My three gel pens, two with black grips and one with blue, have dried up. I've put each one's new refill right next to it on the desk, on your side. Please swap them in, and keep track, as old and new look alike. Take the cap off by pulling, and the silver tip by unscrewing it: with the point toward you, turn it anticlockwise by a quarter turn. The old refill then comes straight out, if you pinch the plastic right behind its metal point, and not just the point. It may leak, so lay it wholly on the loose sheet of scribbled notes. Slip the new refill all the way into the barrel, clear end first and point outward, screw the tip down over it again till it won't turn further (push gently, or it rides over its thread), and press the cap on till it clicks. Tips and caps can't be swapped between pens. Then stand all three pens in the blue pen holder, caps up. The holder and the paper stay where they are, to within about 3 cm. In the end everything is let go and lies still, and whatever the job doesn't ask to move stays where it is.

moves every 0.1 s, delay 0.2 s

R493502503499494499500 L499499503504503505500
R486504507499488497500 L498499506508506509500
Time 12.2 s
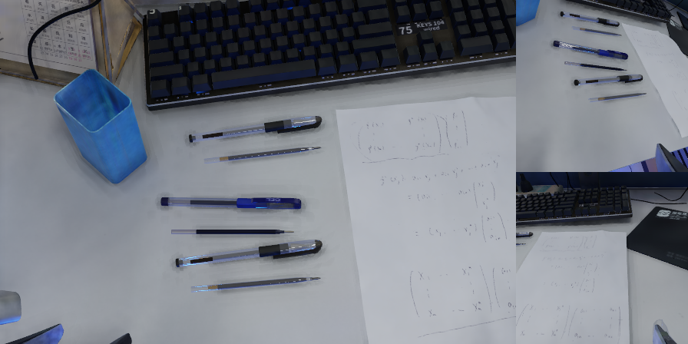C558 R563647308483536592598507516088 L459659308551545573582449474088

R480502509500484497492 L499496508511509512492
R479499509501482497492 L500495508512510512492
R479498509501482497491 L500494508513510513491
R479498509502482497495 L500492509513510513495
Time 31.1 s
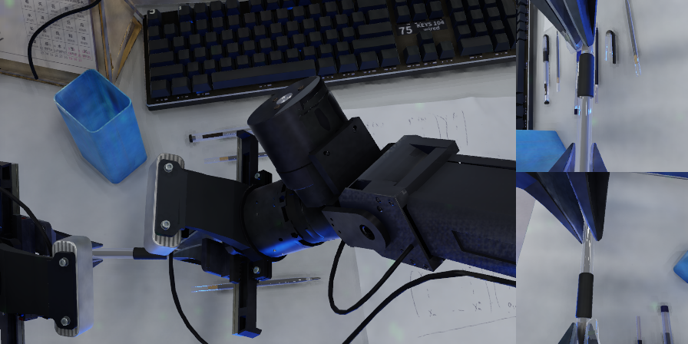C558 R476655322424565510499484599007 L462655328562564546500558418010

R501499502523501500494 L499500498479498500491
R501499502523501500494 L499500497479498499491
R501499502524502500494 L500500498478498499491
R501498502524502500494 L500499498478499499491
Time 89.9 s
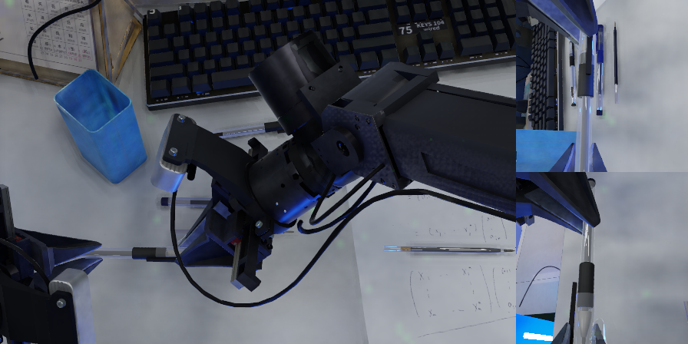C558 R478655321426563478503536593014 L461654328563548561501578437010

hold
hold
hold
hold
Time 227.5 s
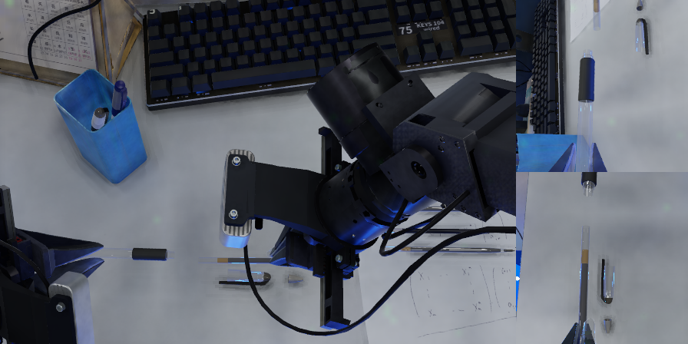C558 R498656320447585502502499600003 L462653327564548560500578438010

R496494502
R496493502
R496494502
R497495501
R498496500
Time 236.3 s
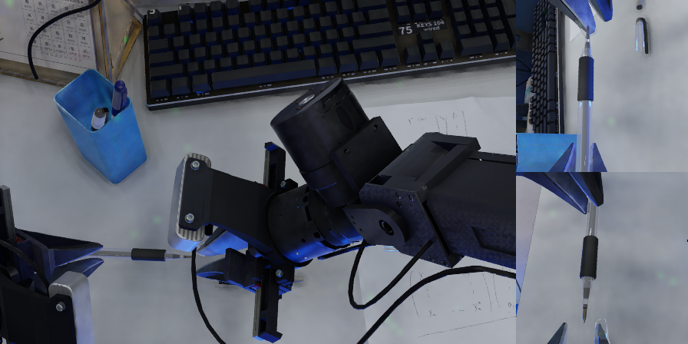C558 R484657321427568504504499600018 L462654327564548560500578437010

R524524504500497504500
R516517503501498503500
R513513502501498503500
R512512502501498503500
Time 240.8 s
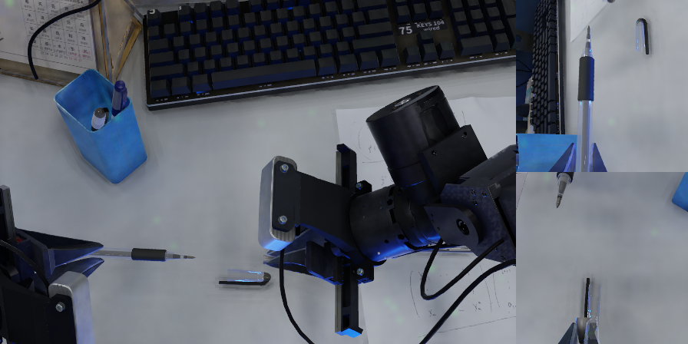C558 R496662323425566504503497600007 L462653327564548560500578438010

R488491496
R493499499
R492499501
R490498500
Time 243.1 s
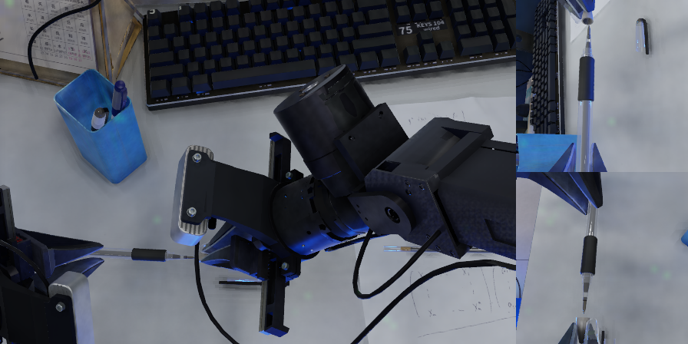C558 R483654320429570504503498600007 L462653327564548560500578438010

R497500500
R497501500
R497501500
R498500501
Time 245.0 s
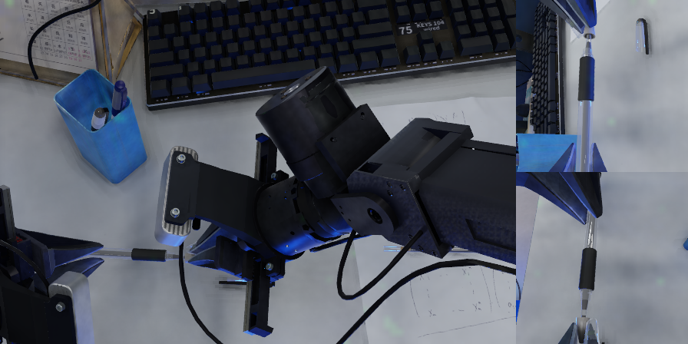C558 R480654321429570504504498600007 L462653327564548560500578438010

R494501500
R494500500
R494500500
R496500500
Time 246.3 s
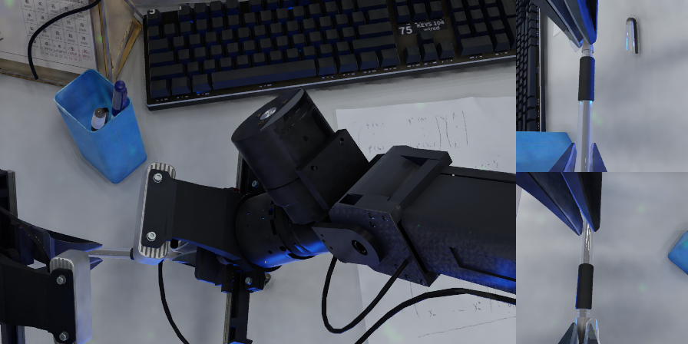C558 R477655321431570517505480598007 L461655328563559550499566425010

R498497499523498500494 L502499497480501500491
R498497499523498500494 L502499497480501500491
R499497499523498499494 L502499497479500500491
R499496499523498499494 L502499498479500500491
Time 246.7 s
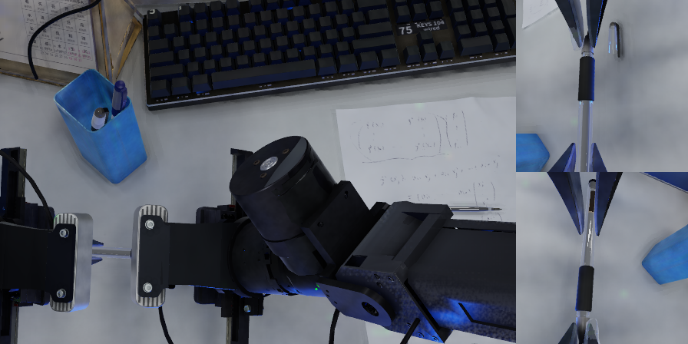C558 R477656321432564535503454589007 L462656328562571533497545411010

R499496499522498499494 L502499497479501500491
R498496498522498500494 L501499497480501500491
R497496498523497500494 L501498496480501500491
R496496498523497500494 L501499496480500501491
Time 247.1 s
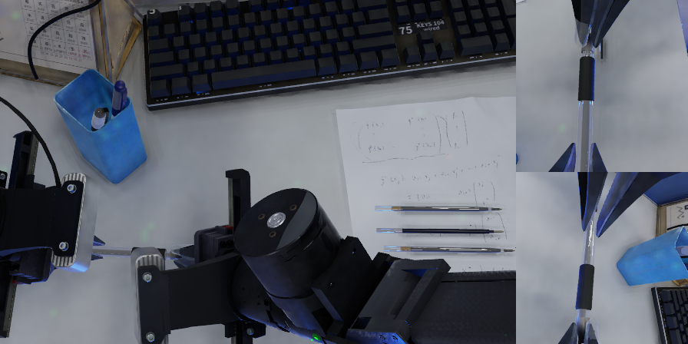C558 R477656322433554551500431573007 L462657328561578513496520402010

R495495499523498499494 L501499496479500501491
R495495498523498499494 L501499495479500501491
R495495497515497500494 L502498495486500500491
R496494497507497502494 L502497495493500499491
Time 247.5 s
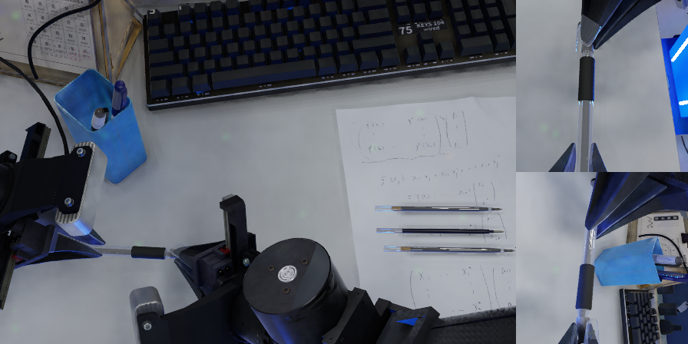C558 R477656322434540564497414551007 L462659328560580494495496400010

R496493498495498503494 L503496496505500498491
R496495497485498503494 L503497497514500497491
R497494498479499504494 L503495498520500497491
R497494498478499504494 L503495499522500496492
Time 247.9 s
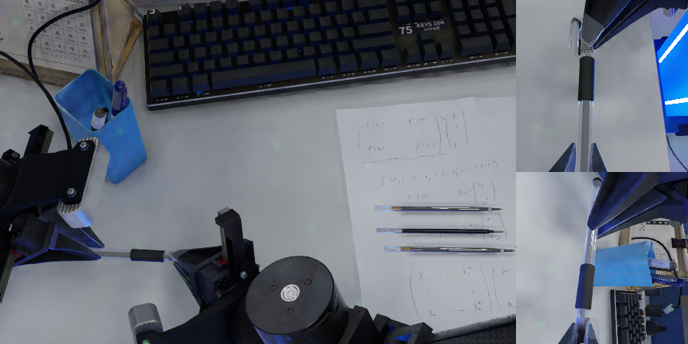C558 R477657322434539564495413548007 L461659328559580493496494400010

R498495498477500504494 L504496499521500496492
R498495498477500504494 L504496499521501496492
R499495499477500504494 L505495499522501496491
R499495498478500504494 L504495500522501496491
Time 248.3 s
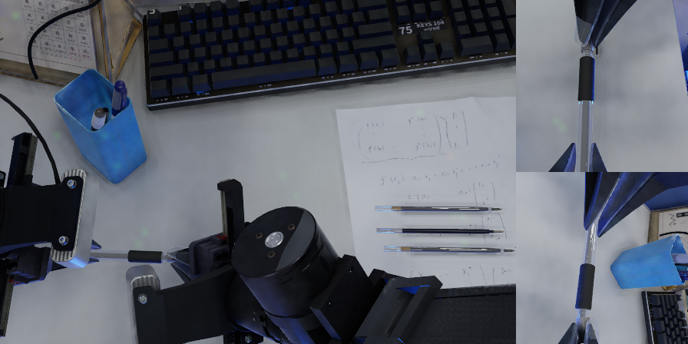C558 R476657321433554552498429571007 L461658328560579515497521402010

R499494499478501503494 L504495500523501496492
R499495499478501503494 L504495500523501496491
R499496499477501503494 L503495501523501497492
R498497499477500503494 L502497501522501498492
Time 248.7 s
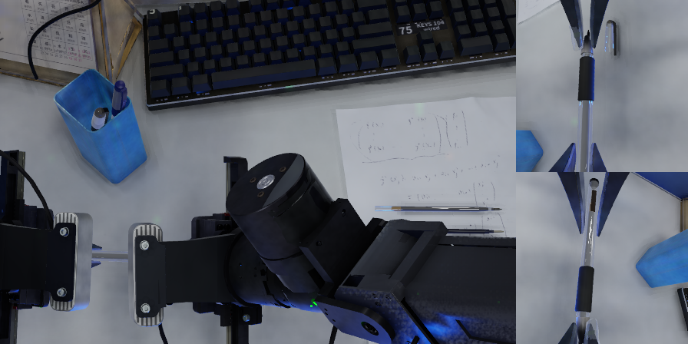C558 R476656321432564536500452588007 L461656327562570537499548412010

R499497499477500503494 L502496501523501498492
R499497498478500503494 L503496500523502498492
R499497498479500503494 L503496500517502498492
R498497499479500503494 L502496501510502498492
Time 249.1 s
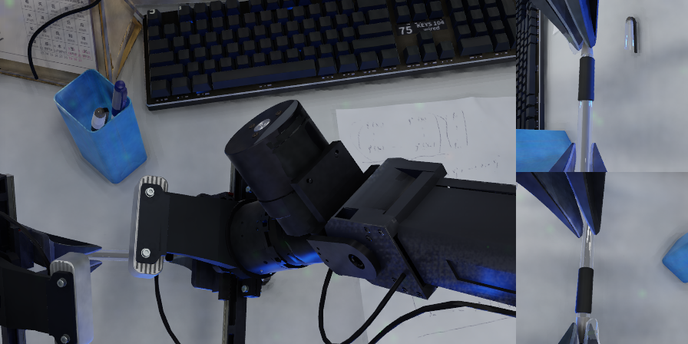C558 R476656321431570517503479598007 L461655327562555555500570429010

R498497498479500503494 L502496500506502499492
R499498497479500502494 L503497498505502499492
R499498496479500502494 L504497498505502498492
R499498496479500503494 L503497498506502498492
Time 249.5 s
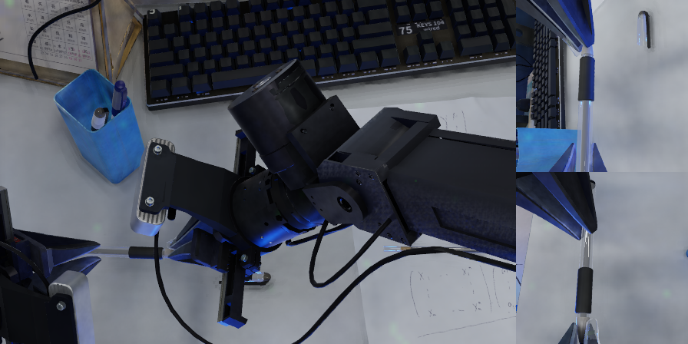C558 R476655322430571500505504600007 L461654328563548562501579439010

R499497496479500503494 L503497498506502498492
R500497496479500503494 L504497498505502498492
R500500500500500500494 L500500500500500500491
R500500500500500500494 L500500500
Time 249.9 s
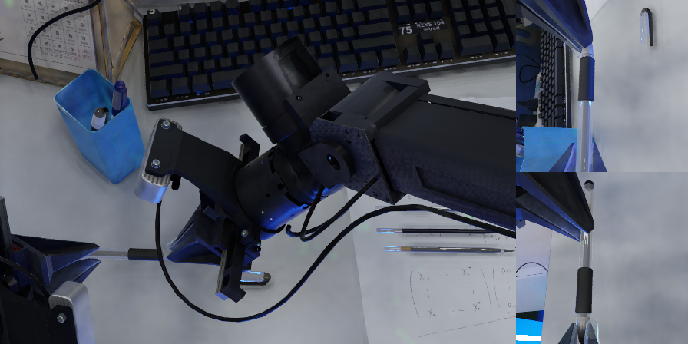C558 R476655322428568484506528596007 L461654327562544565501582443010

hold
R501498501
hold
hold
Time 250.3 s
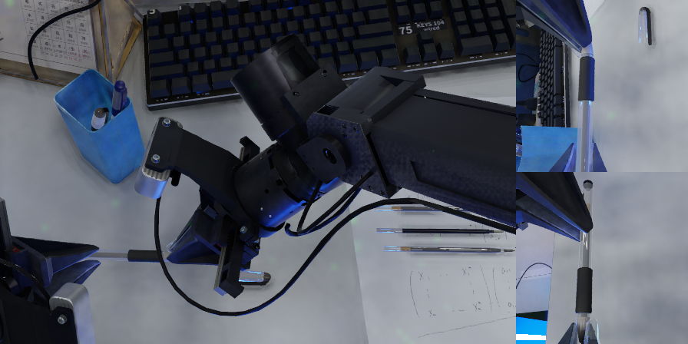C558 R476656322428568483506531595007 L461655327562544565501582443010

R501498500491500501494 L501499500506500499492
R500498500483500501494 L501499500510500499492
R500499498485500501494 L501498500508500499492
R500496496491500502494 L502496500505501500491
R500496497496500501494 L502496500503502500491
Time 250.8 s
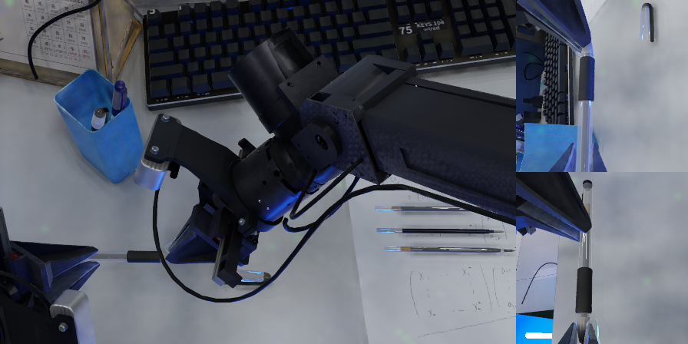C558 R475656322429566476506539592007 L460655327561541568503585447010

R501498497497500501494 L502497500
R501498498 L502497500
R501498498 L502498499
R500498498 L501498500
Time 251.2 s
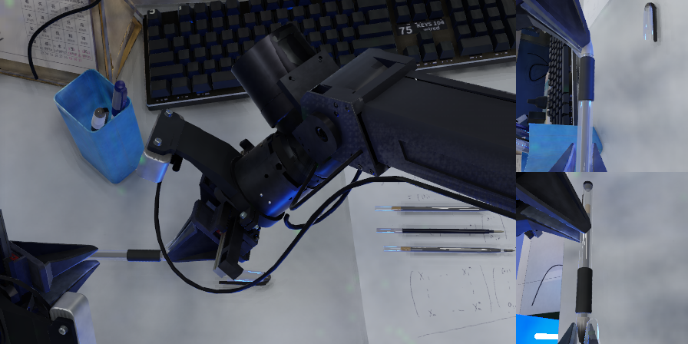C558 R475656322428565474506542590007 L460654327561539568503586448010

R500499498 L501498500
hold
hold
hold
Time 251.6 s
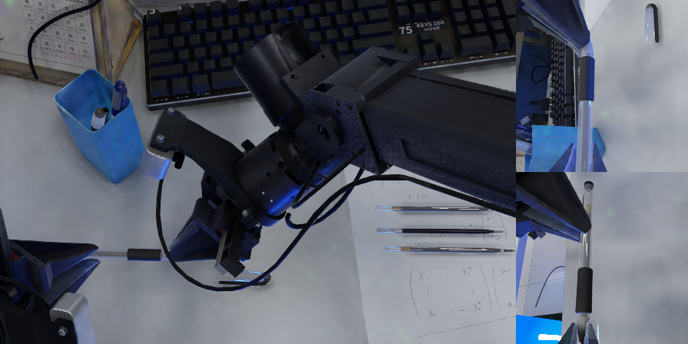C558 R476655322427563473506544590007 L461654327562539568502586449010

hold
R500500500500500500514
R500500500500500500512
R500500500501500499509
L497502502
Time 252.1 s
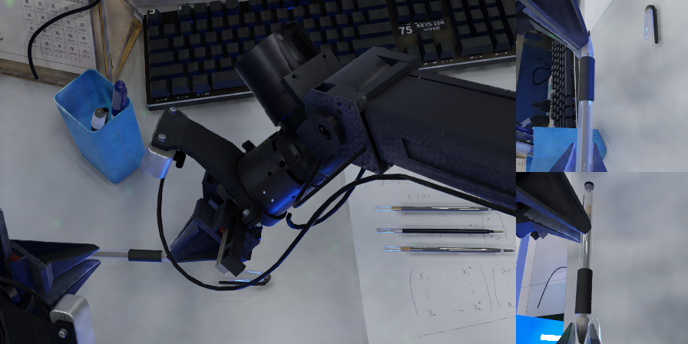C558 R476655322427563473506545589013 L461654327563538568501587450010

L497502502
L497502502
R515502502503500500500 L498502501
R530504503506500500500
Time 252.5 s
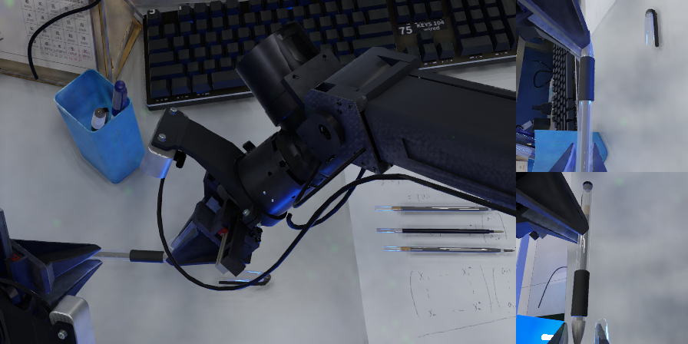C558 R476655322427563473506545589018 L461653327563538568501587450010

R532503503507499501500
R532506510513500502500 L501500499497499500491
R531511511519499502500 L502499499495499500491
R520509508515499501500 L501500499495499500491
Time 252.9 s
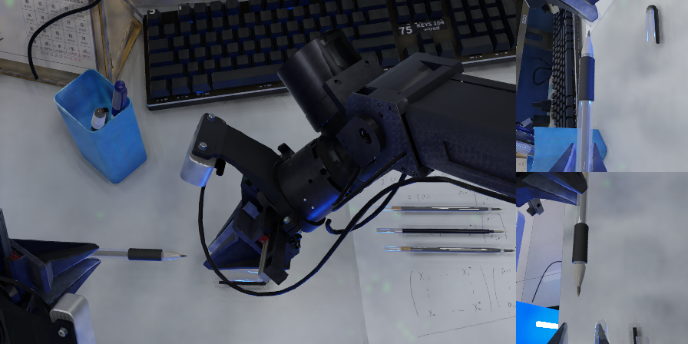C558 R486657322428565476507541591018 L461654327562538568501587450010

R513512509516499501506 L501501499495499501491
R511516507517499501506 L501501499494500501491
R511517507516500501500 L501500499495500501491
R505513507513500501500 L501501498495499500491
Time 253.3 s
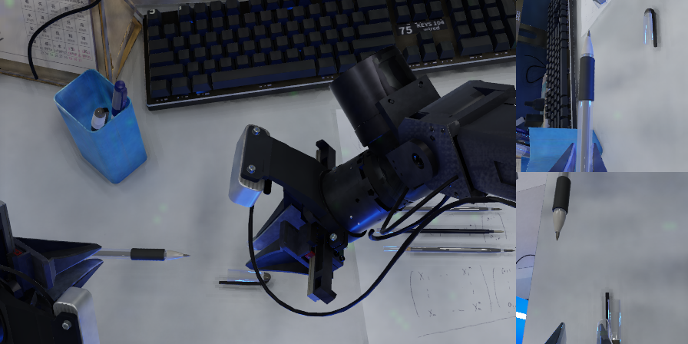C558 R494662323427568487505524597022 L461653327562542567501584446010

R501511507511500501500 L501501499496499500491
R500510505509500501500 L500500500497500500491
R499509503508500501500
R499509502506499501500 L500501499498500501491
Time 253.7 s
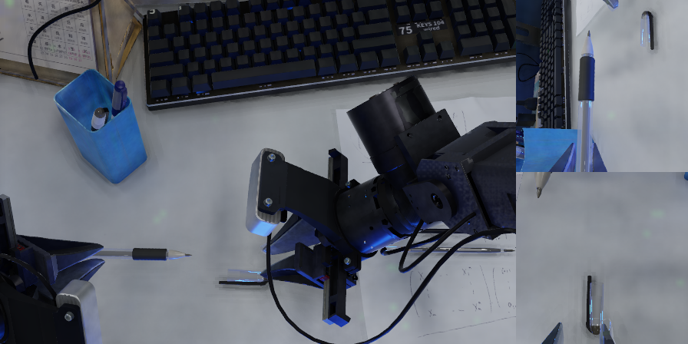C558 R496668325427568497505510599023 L462653327561546565502581442010

R500509503506500500500 L501500499
R500510502506500500500 L501499499498500501491
R500511502505500500500
R499507501504500500500
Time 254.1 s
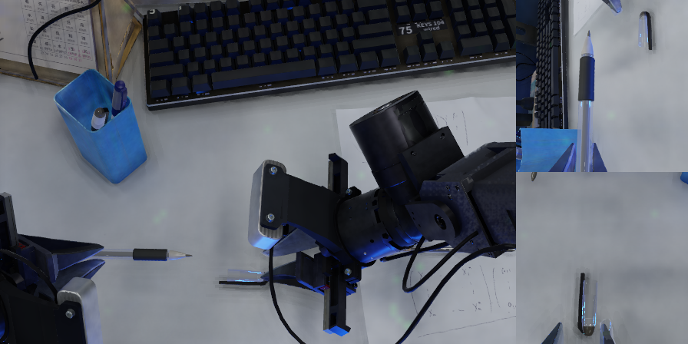C558 R496670325427568502505503600023 L462654327561547564501580440010

R500504501
R500502501
R500502501
R500502501
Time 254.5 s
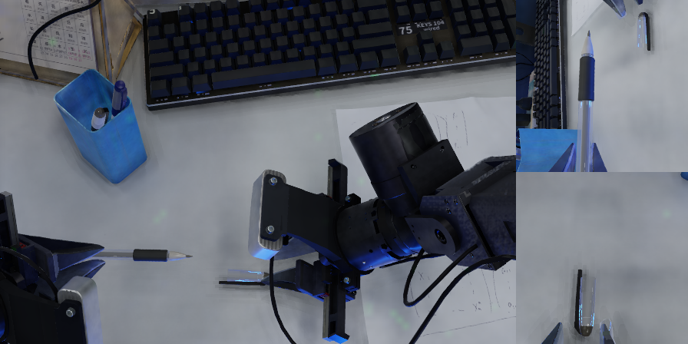C558 R496672325427568504505499600023 L462654327560548564501579439010

R500502501
hold
hold
hold
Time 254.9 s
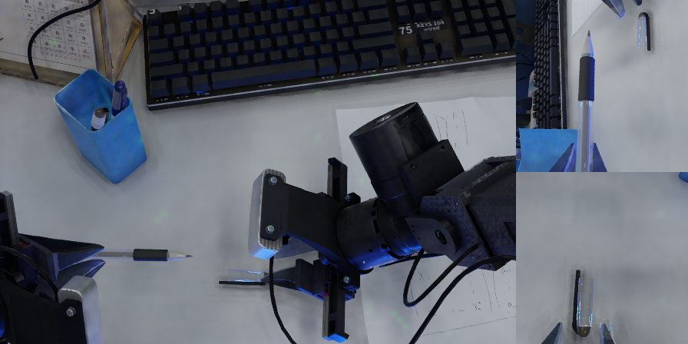C558 R496672325427568505505498600023 L462654327560548563501579439010

hold
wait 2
R493505499
R485510499499499500500
R486512500
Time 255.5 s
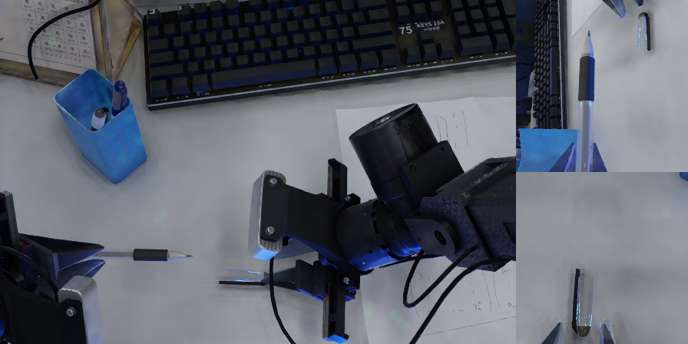C558 R495673325427568505505498600023 L462653327560548563501579439010

R492510502
R497506503
R498502502
hold
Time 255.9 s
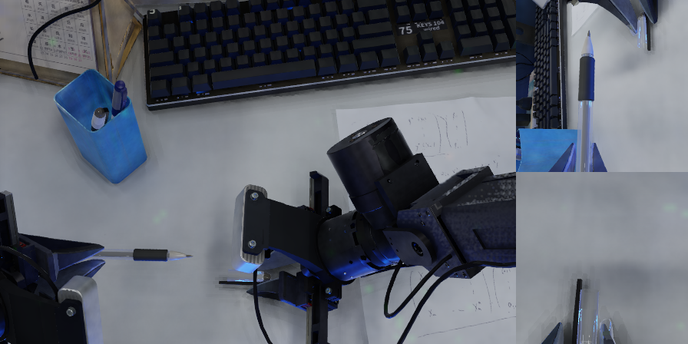C558 R492677325427568503503498600023 L462654327560548563501579439010

hold
R501502500499501499476
R501502500499500499476
R501502500499500499486
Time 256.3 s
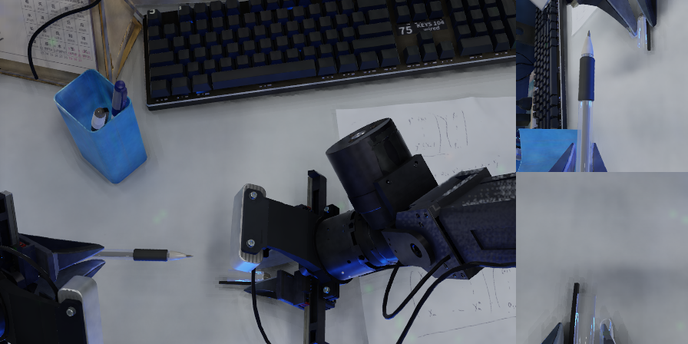C558 R491677325426567504503498600019 L462654327560548563501579439010

R501502500500500500486
R502501499500500500486
R501485499499500499490
R501469498497500499490
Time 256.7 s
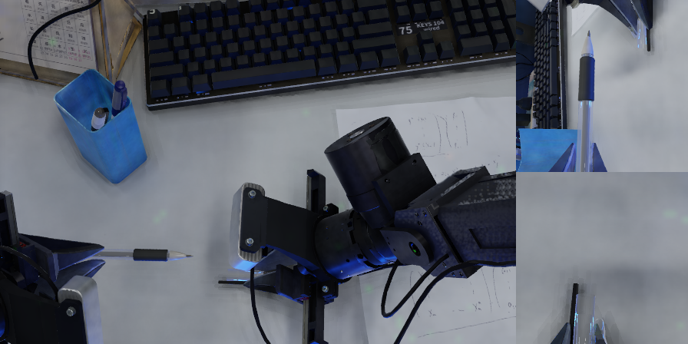C558 R491677325426567504503498600014 L462654327560548563501579439010

R499456495492499500490
R496452492488498501490
R496456487484498501490
R498458485483498500490
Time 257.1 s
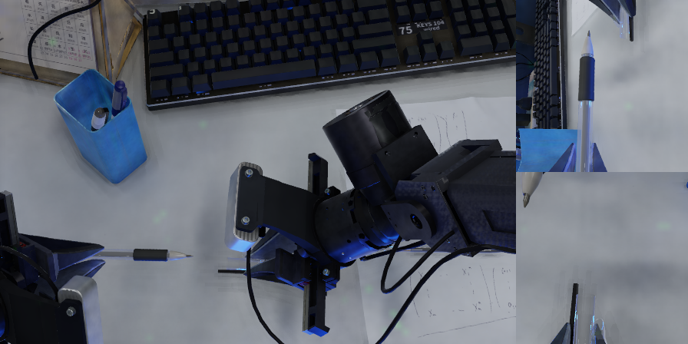C558 R491668325428570500504504600014 L462654327560548563501579439010

R495471489489498501490
R493484494495498502490
R491492497498499503490
R489493498499499503490
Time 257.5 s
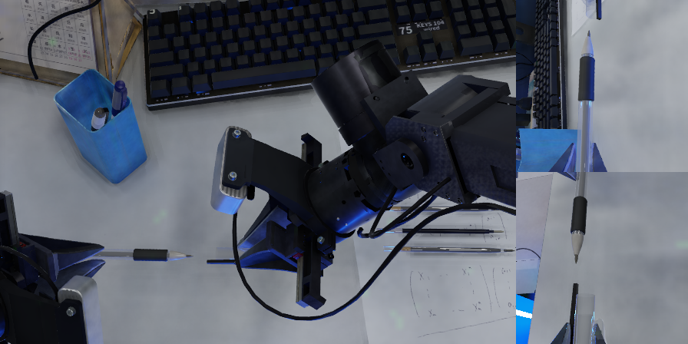C558 R490657322430570488503520598014 L462654327560548563501579439010

R489493499500499503490
R491493500500499503490
R494493501501499503490
R496493501501500503490
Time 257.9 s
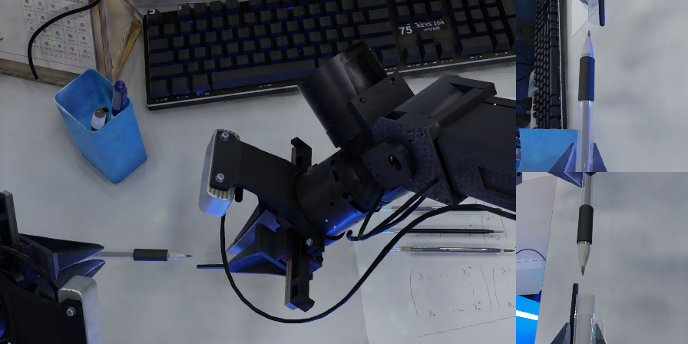C558 R488657321430570486502522598014 L462654327560548563501579439010

R496493501501500503490
R496493501501499503490
R497493501
R497493500
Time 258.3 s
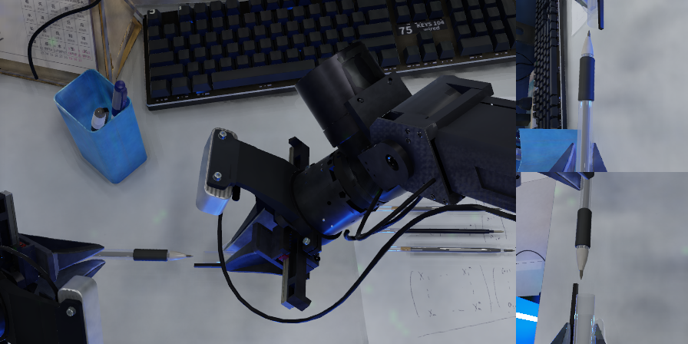C558 R488657321429569486503522598014 L462654327560548563501579439010

R498495500
R498496500
R499497500
R499498500
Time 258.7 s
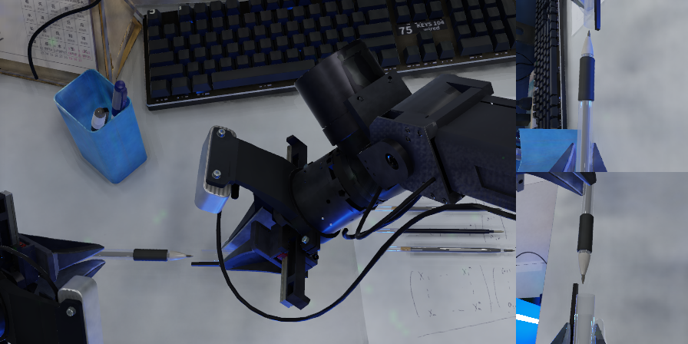C558 R487656321428568486502522598014 L462654327560548563501579439010

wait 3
R499500499
R498500498
R498500498
R498500499
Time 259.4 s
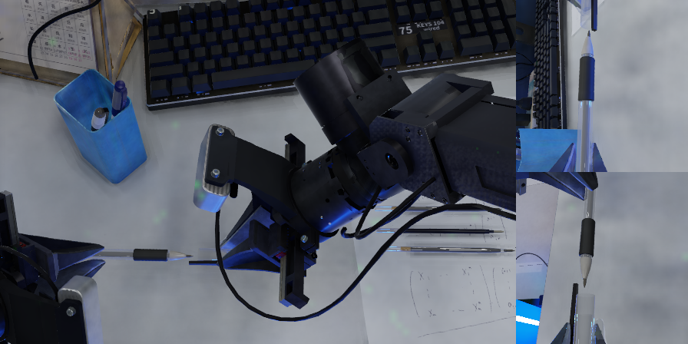C558 R487656321428568486501522598014 L462653327560548563501579439010

R498501500
R498501501
R498502501
R499503501
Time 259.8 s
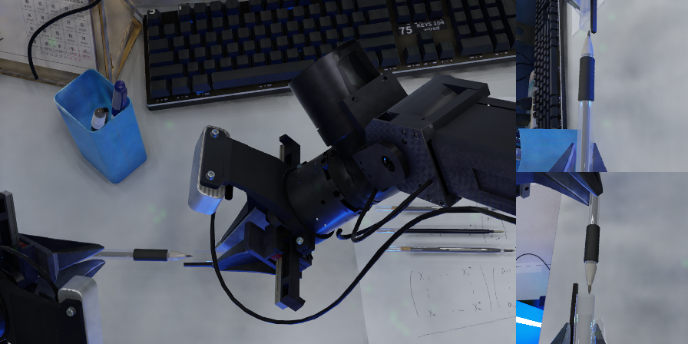C558 R486655320428567486501521598014 L462653327560548563501579439010

R499504500
R499504501
R499505501
R500505501
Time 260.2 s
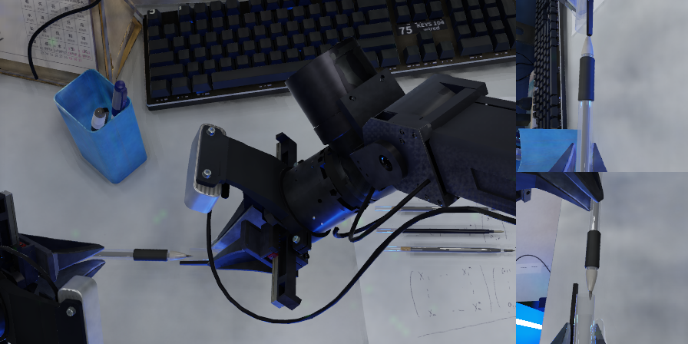C558 R485654320427567486500521598014 L462653327560548563501579439010

R501506501
R501505501
R501505501
R501504501
R501503501
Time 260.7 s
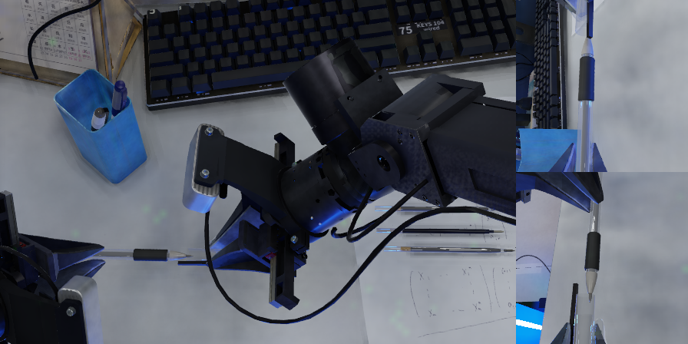C558 R485655320427567486500521598014 L462653327560548563501579439010

hold
hold
hold
hold
